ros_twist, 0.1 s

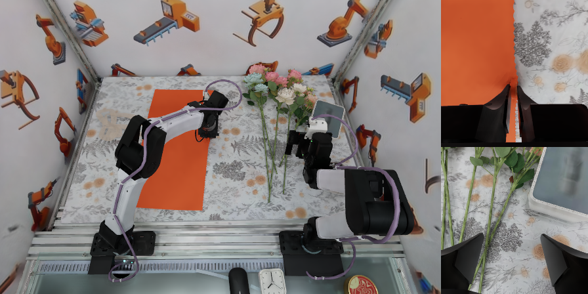R 358 -330 61, 90 -11 -43, -11 -99 4, 92. L 420 35 20, 46 -1 -89, -5 -100 -2, 9. Camera -111 -2 852, 50 -1 -87, -1 -100 1

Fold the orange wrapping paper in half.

right_twist: {linear: {x: 0.000, y: 0.000, z: 0.000}, angular: {x: 0.00, y: 0.00, z: 0.00}}
right_gripper: {position: 0.092}
left_twist: {linear: {x: 0.000, y: 0.000, z: 0.000}, angular: {x: 0.00, y: 0.00, z: 0.00}}
left_gripper: {position: 0.000}
